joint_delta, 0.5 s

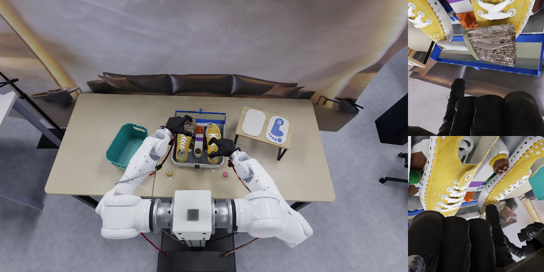R joints -98 -51 68 -111 -37 0 7, 404 -86 147, -2 81 -59, -99 8 13, 56, tips -59 -108 200, -37 -176 204, -42 -128 96, -29 -131 86, -8 -124 83. L joints 75 -63 -60 -100 45 7 -17, 510 38 196, 2 -78 -62, 100 2 1, 67, tips -41 108 205, -26 189 194, -28 134 93, -16 135 89, 2 128 78. Camera -147 -24 1279, 49 -2 -87, -2 -100 1

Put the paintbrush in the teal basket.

R503558440424335578566480t510486498i510511495 L338449623585643540359485t509510500i506492498
